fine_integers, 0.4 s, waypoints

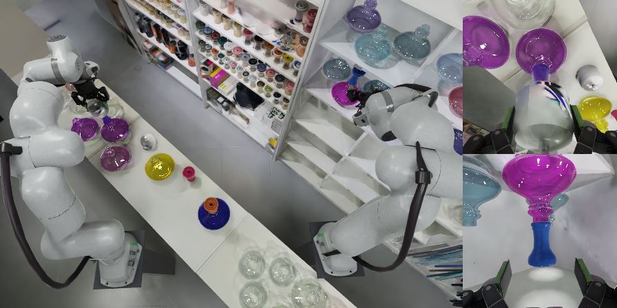R 616 -628 291, 93 -5 -38, 5 100 0, 87. L 603 571 239, -22 -3 -97, 15 -99 0, 76. Camera -149 -26 1308, 41 -1 -91, -4 -100 -1
61588,-62753,29094,528,19548,-365,8749,60260,57091,23903,30988,2418,-3519,7646

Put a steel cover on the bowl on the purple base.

61580,-62761,29088,484,19487,-321,8755,60237,57091,23789,30986,2447,-3480,8758
